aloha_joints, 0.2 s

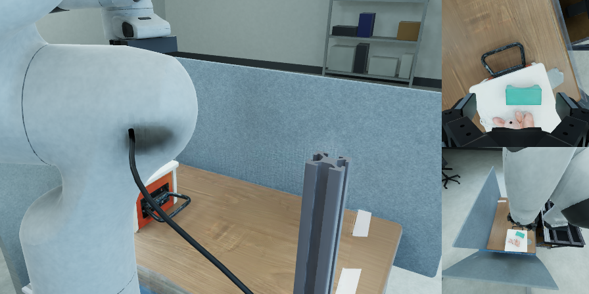R joints 26 -25 8 -158 0 130 97, 300 182 217, -2 -8 -100, -94 33 -1, 85. Camera -216 -307 463, 79 48 -39, 52 -85 0
[0.448, -0.435, 0.132, -2.758, -0.002, 2.266, 1.691, 1.00]

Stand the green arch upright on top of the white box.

[0.445, -0.460, 0.123, -2.756, 0.004, 2.234, 1.671, 1.00]
